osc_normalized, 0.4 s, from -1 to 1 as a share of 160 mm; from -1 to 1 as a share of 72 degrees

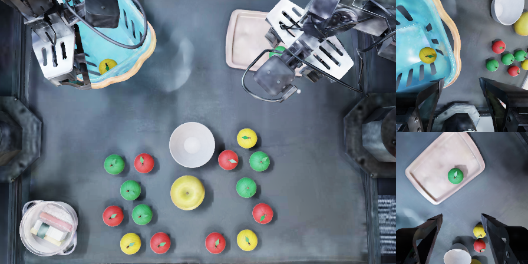R 140 -186 177, 0 3 -100, -71 -70 -2, 61. L 115 199 183, -28 -15 -95, -91 -28 31, 52. Camera -34 -9 719, 7 0 -100, -1 -100 0

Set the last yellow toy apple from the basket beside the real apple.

[0.236, -0.130, -0.212, -0.012, 0.010, -0.228, -1.00, 0.267, 0.076, -0.335, 0.027, 0.056, 0.230, -0.66]
